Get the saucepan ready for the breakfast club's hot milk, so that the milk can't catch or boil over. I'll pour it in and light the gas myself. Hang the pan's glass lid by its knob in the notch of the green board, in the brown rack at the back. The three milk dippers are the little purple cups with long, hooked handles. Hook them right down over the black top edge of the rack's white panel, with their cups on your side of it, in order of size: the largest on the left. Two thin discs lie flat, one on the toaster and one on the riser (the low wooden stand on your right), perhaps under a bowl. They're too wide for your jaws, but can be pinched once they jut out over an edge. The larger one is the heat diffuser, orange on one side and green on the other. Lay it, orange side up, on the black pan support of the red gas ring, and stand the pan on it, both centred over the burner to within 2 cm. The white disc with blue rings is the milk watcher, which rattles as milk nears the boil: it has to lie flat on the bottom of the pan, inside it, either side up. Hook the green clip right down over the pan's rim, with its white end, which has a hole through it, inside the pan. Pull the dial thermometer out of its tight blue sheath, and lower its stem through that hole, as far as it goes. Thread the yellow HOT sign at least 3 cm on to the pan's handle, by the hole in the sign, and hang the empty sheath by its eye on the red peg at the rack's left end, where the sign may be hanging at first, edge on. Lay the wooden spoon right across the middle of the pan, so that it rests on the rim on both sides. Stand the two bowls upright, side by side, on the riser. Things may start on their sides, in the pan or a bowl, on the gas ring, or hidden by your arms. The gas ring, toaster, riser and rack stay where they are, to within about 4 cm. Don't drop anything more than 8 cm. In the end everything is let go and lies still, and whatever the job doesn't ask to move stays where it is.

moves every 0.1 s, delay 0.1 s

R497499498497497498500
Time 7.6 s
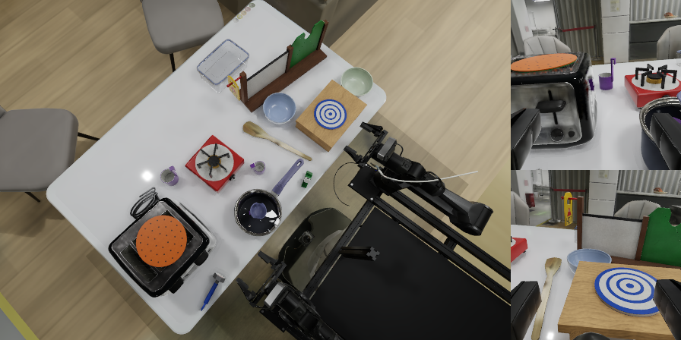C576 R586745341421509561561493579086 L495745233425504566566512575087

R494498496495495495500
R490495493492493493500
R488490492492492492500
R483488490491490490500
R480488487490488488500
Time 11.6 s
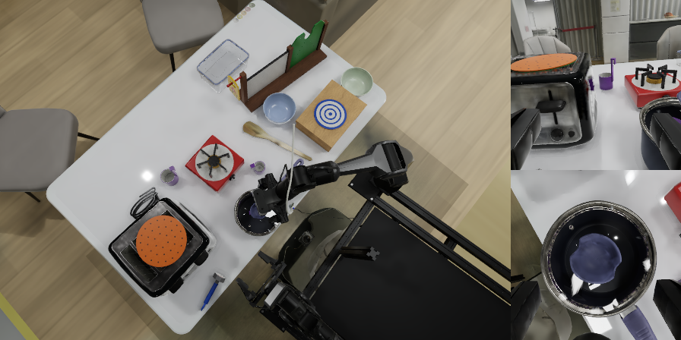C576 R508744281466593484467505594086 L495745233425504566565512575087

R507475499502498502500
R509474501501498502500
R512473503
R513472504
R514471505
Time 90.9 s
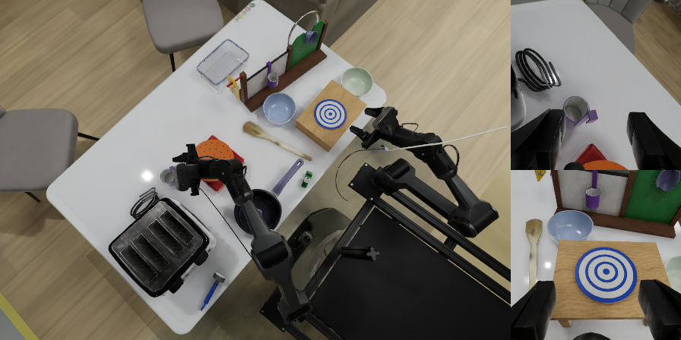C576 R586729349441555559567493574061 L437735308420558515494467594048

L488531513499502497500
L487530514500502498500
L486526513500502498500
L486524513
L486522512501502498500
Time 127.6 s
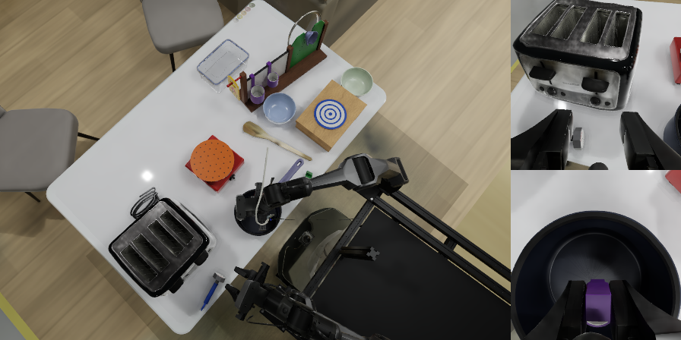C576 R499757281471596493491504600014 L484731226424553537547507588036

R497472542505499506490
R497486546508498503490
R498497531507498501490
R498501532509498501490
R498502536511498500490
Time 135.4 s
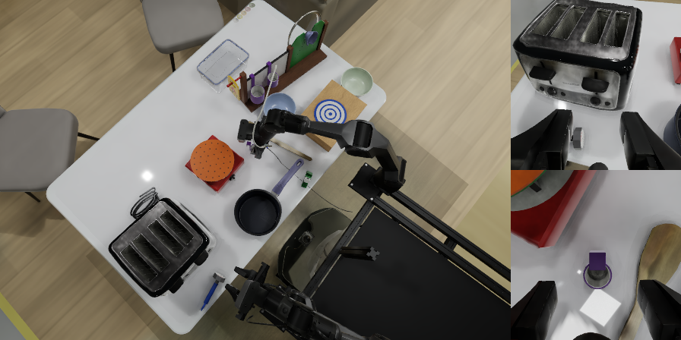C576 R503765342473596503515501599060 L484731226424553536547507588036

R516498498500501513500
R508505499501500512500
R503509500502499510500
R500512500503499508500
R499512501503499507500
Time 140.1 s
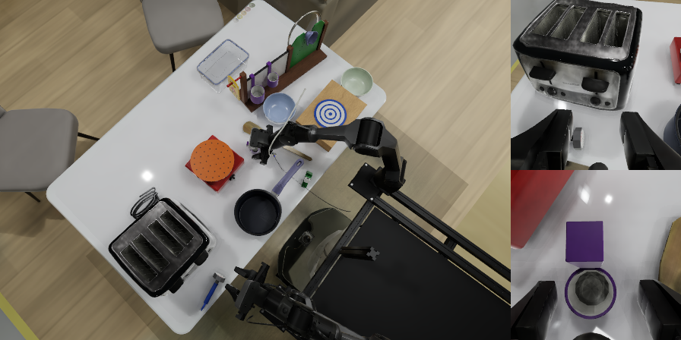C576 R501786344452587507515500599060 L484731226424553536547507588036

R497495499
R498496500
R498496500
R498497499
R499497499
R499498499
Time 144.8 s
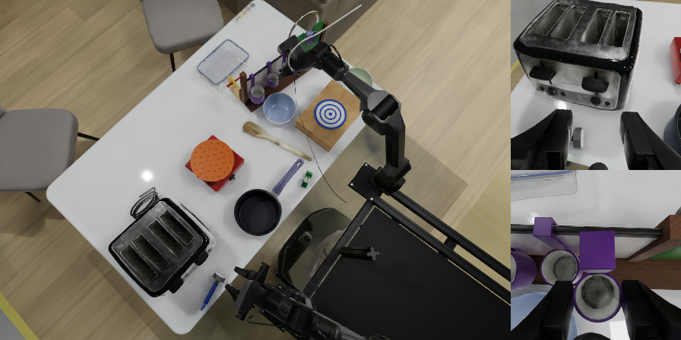C576 R531751412467587536576501565033 L484731226424553536547507588036

R504504516502502500490
R505505515502502500490
R505505514502502500490
R504504514503502500490
R503502513503502500490
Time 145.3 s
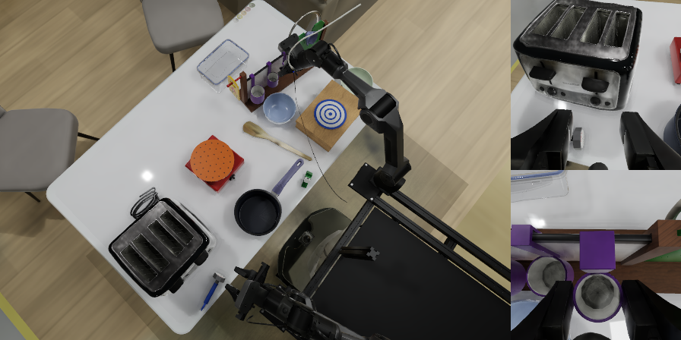C576 R532753415468587537577501564033 L484731226424553536547507588036

R503500511503502500490
R502499509
R502498508
R502498508
R502498507
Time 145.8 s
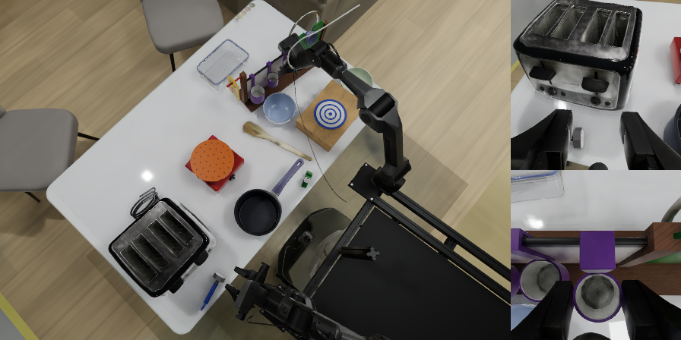C576 R532754417469587538578500563033 L484731226424553536547507588036

R502499506
R502499504
R501500502
hold
hold
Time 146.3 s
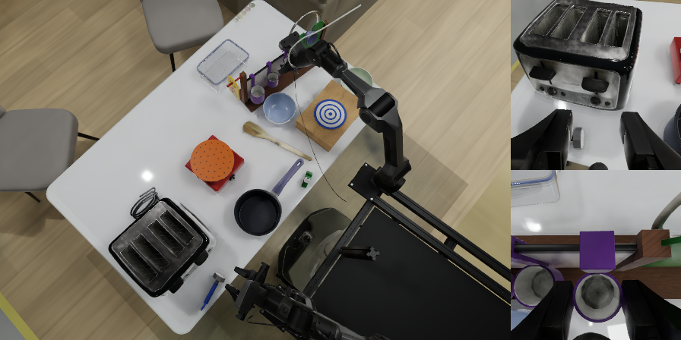C576 R533753418469586540578499562033 L484731226424553536547508588036

hold
R499505500498500500490
R499509500496501499490
R497510503497501499490
R495509503
R497510501
R498511499
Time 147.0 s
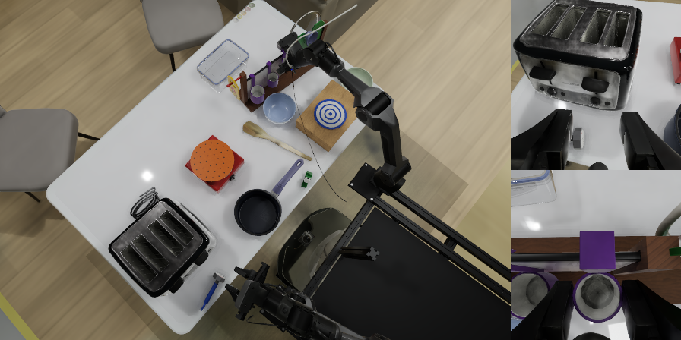C576 R532757420470587539579500562033 L484731226424553536547508588036

R499508498
R499509498
R500510497
R500508497
R500507497
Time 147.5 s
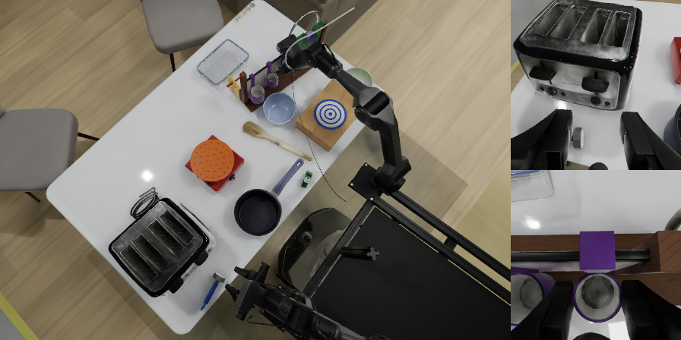C576 R532761420470588538579500561033 L484731226424553536547508588036

R499506498
R499505498
R499503498
R499502498
R499502498
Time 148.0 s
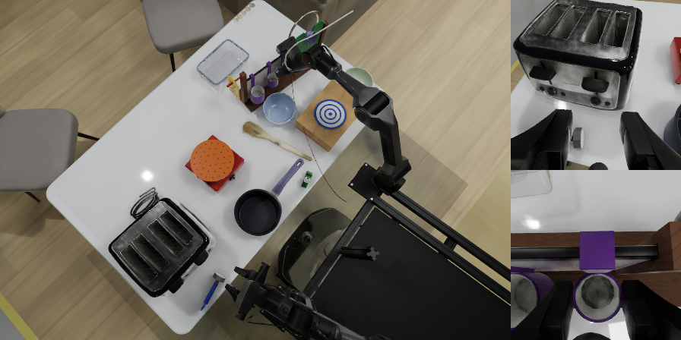C576 R532763420470587539579500561033 L484731226424553536547508588036

R500503498
R500503498
R500503497
R500502497
R500501497
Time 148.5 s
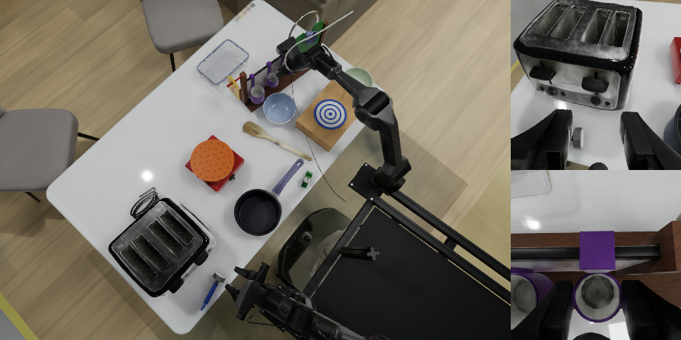C576 R532763420470587539579500561033 L484731226424553536547508588036

R500500498
R499500498
R499500498
R500500498
R500500498
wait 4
R500500499499499500518 L505505512501505496508
R500500499500499500518 L510510525502510492508
R503494496500500500515 L516515535502513489500
R507487493 L519517538501514487500
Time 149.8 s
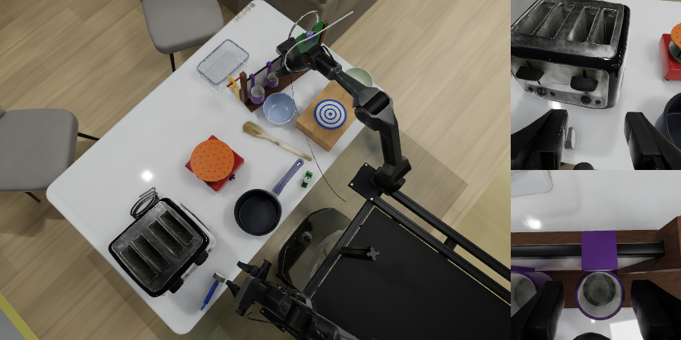C576 R532764420470588538579501561049 L486732231429555543554504584043

R506483493 L515514530500510489500
R507481492 L516513528498509491500
R507483491500500499500 L519514530497510491500
R508485491 L520514530497510492500
R512486485498499497500 L521514530496510494500
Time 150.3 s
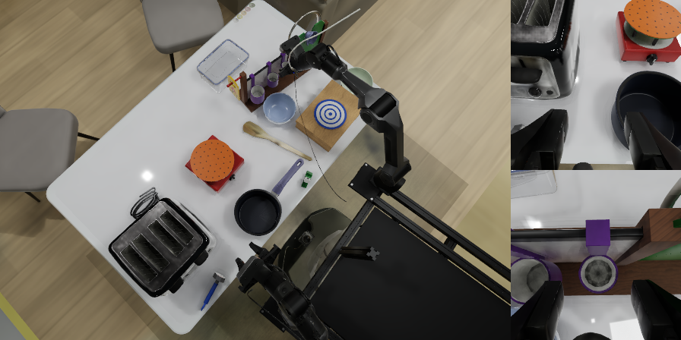C576 R534756416469587538579501561050 L495738246448565555569494572043

R516486480497499496500 L523514530495510495500
R517488477496499496500 L522512529495509496500
R520490472496498496500 L522512527495509499500
R523492468497498495500 L522511525495509501500
R525494465497497495500 L522511525495509502500
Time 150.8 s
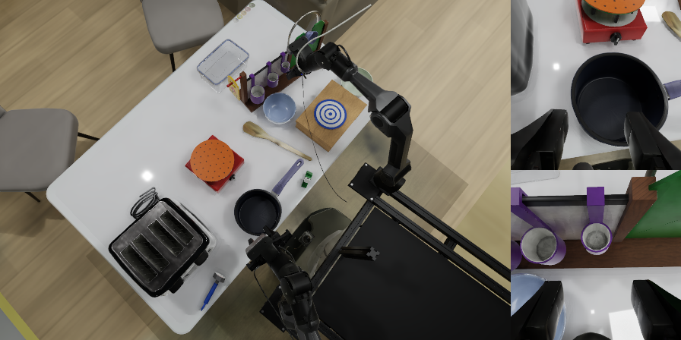C576 R542749407472590535579500562050 L505743259462571559579493561043

R517497475498497496500 L513507516497505503500
R518499476499497497500 L514508516497505505500
R521501473499496497500 L516510517496506506500
R524501468499496497500 L520512521495508508500
R515502479500496498500 L511508514496505507500
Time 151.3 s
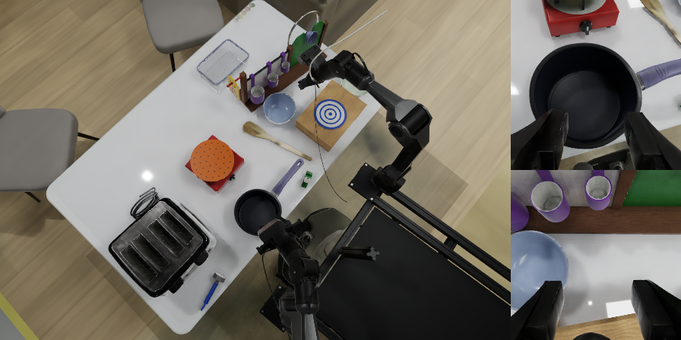C576 R551745396474591533577499564050 L514747268467573559585496553043

R514502479501496499500 L508509510495505509500
R516503475501496499500 L507512508494505511500
R521503469502496499500 L508515509493507514500
R513505480501497499500 L502510504495504512500
R513505480502496500500 L498510502494504513500
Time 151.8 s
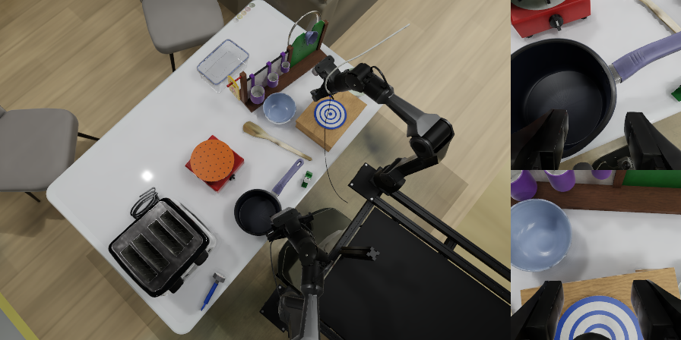C576 R560741384472589535575498566050 L522753274468575558590506543043

R515506478503496501500 L497512501493504514500
R520506472504495502500 L497515501492505516500
R520502471505495503500 L493509498494502513500
R519499471507495505500 L489502495497500510500
R519498472508496505500 L485497493499498508500
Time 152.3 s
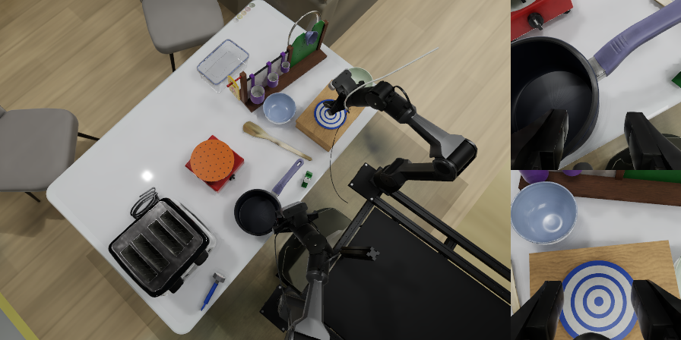C576 R570738372465584541572496569050 L526760278466575556593517533043

R512501481506497504500 L485495492499497508500
R512501482506497505500 L485496492499497508500
R513500481508496506500 L484496491498497508500
R514499480509496507500 L485497491498497507500
R508502489506497504500 L488497492498497505500
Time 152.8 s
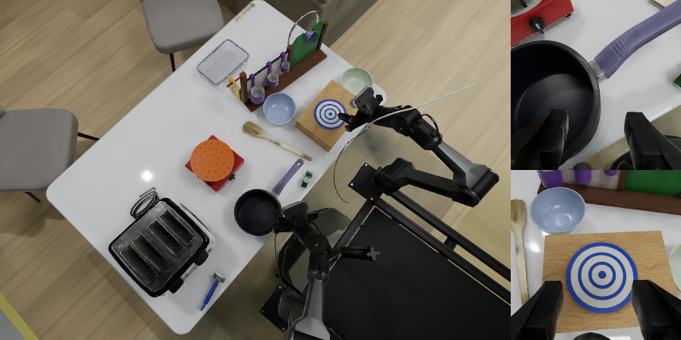C576 R579733359454573550569495572050 L525759278464574557592519533043

R505502493505498504500 L492497495499498503500
R503503495505498504500 L496497497
R503503496505498504500 L498498499
R498505501502499502500
R497504504501499501500
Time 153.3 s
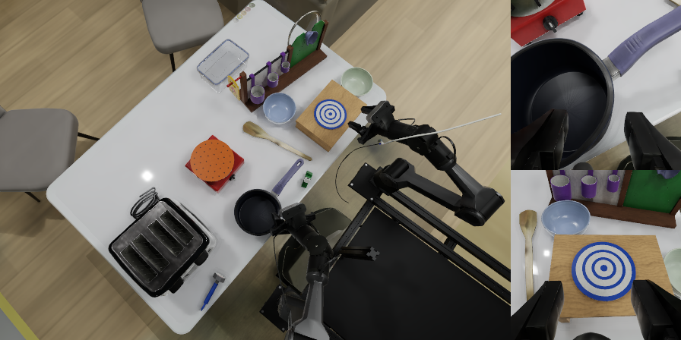C576 R586729351445561557568493573050 L523758276460574555591523535043

R496504505501500501500
R496504504501499501500
R495504505500499501500
R495504505500499501500
R495504505500500501500
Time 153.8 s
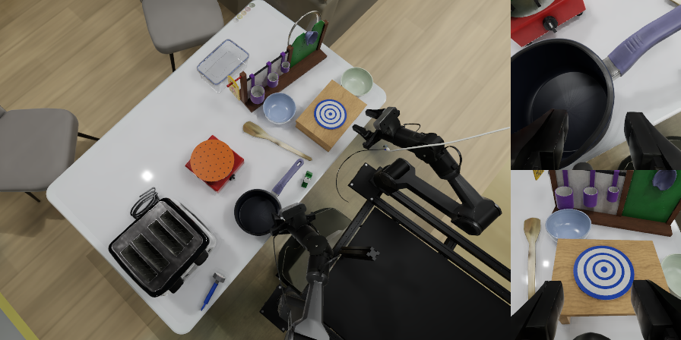C576 R588728348441555560567492574050 L523758276460574555591523535043

R496505505499500501500
R494506508
R492506511497500499500
R491507512496500498500
R491507512496500498500
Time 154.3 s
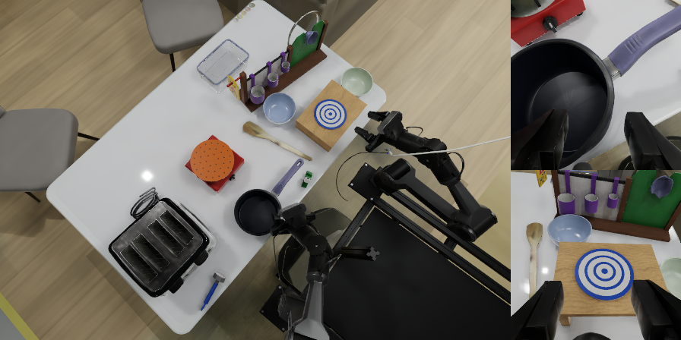C576 R589728346440551561567491574050 L523758276460574555591523535043

R492507512495500498500
R492508512495500498500
R492507511495500498500
R494506509496500498500
R496503506
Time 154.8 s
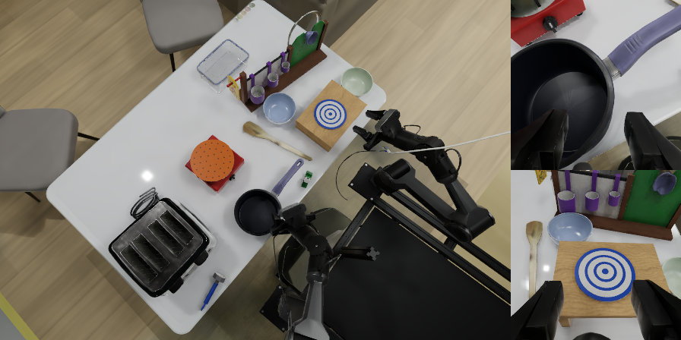C576 R587729348441554559567492574050 L523758276460574555591523535043

R498500504
R499499502
hold
hold
hold
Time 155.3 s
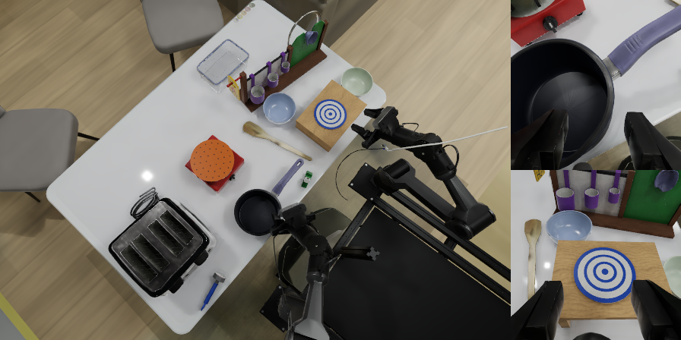C576 R587729349441555559567492574050 L523758276460574555591523535043

L499509506
L497518512500500499500
L497526518500501498500
L498528520500501497500
L499522514
L497519511
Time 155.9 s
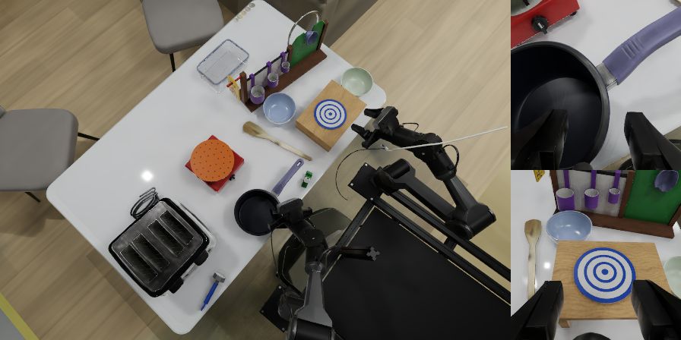C576 R587729349441555559567492574050 L522766282462574555592522534043

L496516509
L495514507
L495511506
L495510505
L495509504
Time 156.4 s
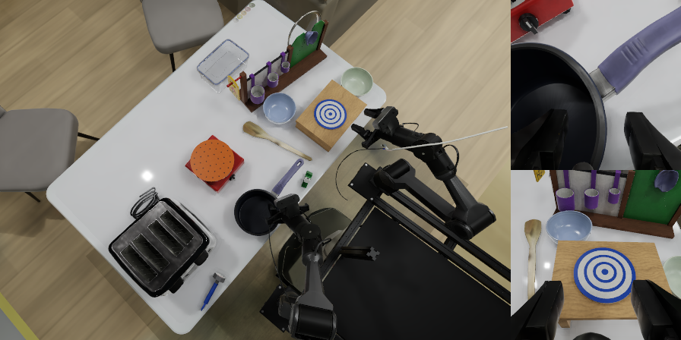C576 R587729349441555559567492574050 L520771286463574556592522533043

L496508504
L497505502
L498503501
L499502500
hold
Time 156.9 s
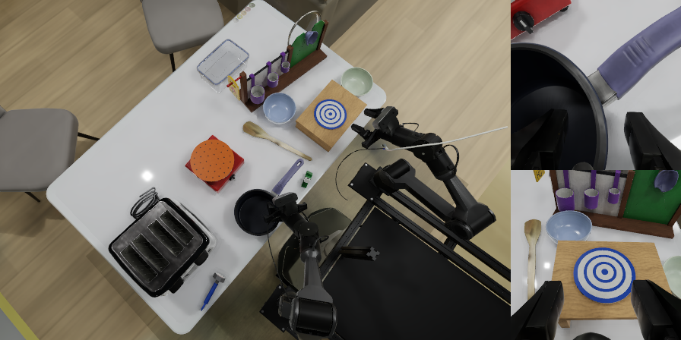C576 R587729349441555559567492574050 L519773287463575556592521532043

L499501500
L499501500
L499501500
L500501500
L500501500500500499500
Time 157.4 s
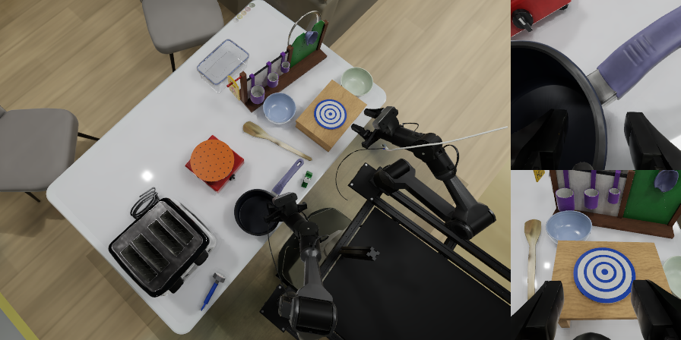C576 R587729349441555559567492574050 L519773287463575555592521533043

hold
L500501501
L500501500
L500501500
hold
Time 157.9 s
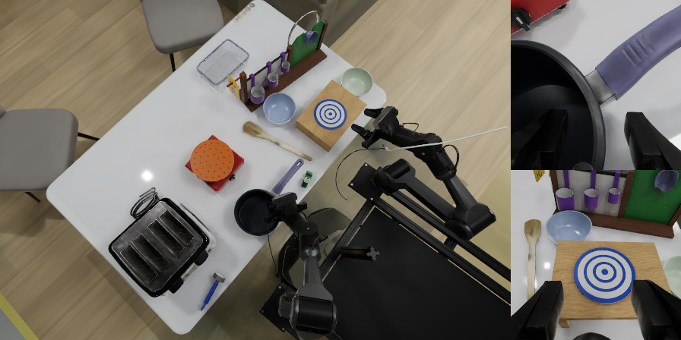C576 R587729349441555559567492574050 L520774287464575555592520533043

hold
hold
hold
L500500500500500500460
L500500500500500500460
L500500500500500500471
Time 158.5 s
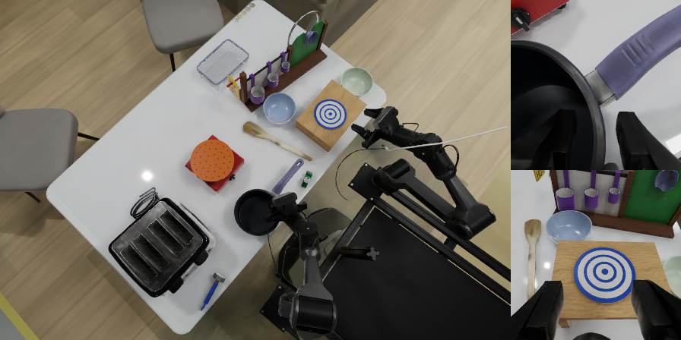C576 R587729349441555559567492574050 L520774287464575555592520533010

L500500500500500500490
L500500500500500500491
L500500500500500500491
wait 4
L499488501500501501491
L498476501501501502491
L498465503502502503491
L497454506505502503491
